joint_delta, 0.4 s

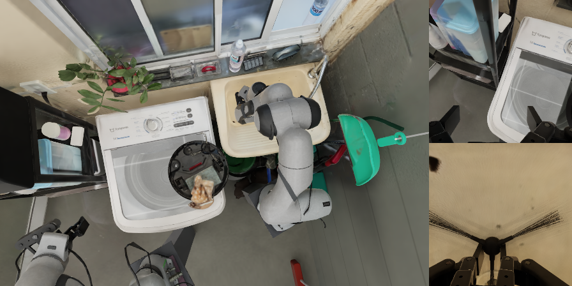R joints -21 57 0 -117 -3 174 -90, 487 -518 -180, 0 0 -100, 94 -34 1, 25. L joints 5 -63 6 -163 1 125 8, 342 385 383, 43 -1 -90, -1 -100 0, 88. Camera 232 -130 1311, 12 -7 -99, -50 -87 0

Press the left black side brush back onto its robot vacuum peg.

R498438501456498481502475
